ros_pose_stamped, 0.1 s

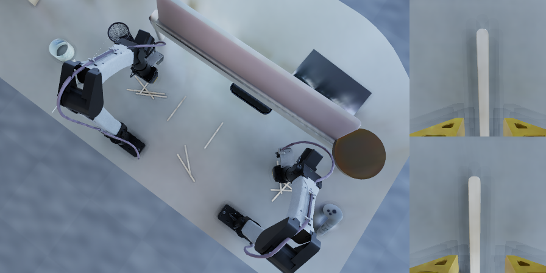R 274 -323 24, 2 0 -100, 66 -75 1, 26. L 283 379 26, 2 0 -100, 4 -100 0, 22. Camera 124 -43 964, 9 7 -99, 58 -81 -1
right_pose: {position: {x: 0.2741, y: -0.3232, z: 0.0238}, orientation: {x: 0.936, y: 0.352, z: 0.010, w: 0.002}}
right_gripper: {position: 0.0263}
left_pose: {position: {x: 0.2834, y: 0.3793, z: 0.0258}, orientation: {x: 1.000, y: 0.022, z: 0.012, w: 0.000}}
left_gripper: {position: 0.0218}

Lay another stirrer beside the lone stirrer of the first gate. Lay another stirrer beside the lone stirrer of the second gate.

right_pose: {position: {x: 0.2669, y: -0.3233, z: 0.0113}, orientation: {x: 0.937, y: 0.348, z: -0.007, w: -0.002}}
right_gripper: {position: 0.0271}
left_pose: {position: {x: 0.2725, y: 0.3760, z: 0.0102}, orientation: {x: 0.999, y: 0.031, z: -0.010, w: 0.004}}
left_gripper: {position: 0.0225}
